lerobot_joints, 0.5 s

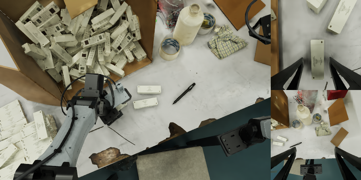R joints -13 76 98 -84 -5 -11, 269 -357 304, 47 -2 -88, -2 -100 1, 98. L joints -26 100 57 -34 15 48, 286 123 20, 8 -32 -94, -97 -25 0, 68. Camera 100 106 754, 29 -12 -95, -37 -93 0
{"right_j1.pos": -13.1, "right_j2.pos": 76.2, "right_j3.pos": 98.3, "right_j4.pos": -84.4, "right_j5.pos": -5.0, "right_j6.pos": -10.7, "right_grip.pos": 100, "left_j1.pos": -25.6, "left_j2.pos": 100.1, "left_j3.pos": 57.1, "left_j4.pos": -34.2, "left_j5.pos": 15.0, "left_j6.pos": 47.8, "left_grip.pos": 69}

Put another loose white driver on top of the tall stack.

{"right_j1.pos": -13.1, "right_j2.pos": 76.2, "right_j3.pos": 98.3, "right_j4.pos": -84.4, "right_j5.pos": -5.0, "right_j6.pos": -10.7, "right_grip.pos": 100, "left_j1.pos": -25.7, "left_j2.pos": 99.8, "left_j3.pos": 56.3, "left_j4.pos": -34.2, "left_j5.pos": 14.7, "left_j6.pos": 47.4, "left_grip.pos": 69}
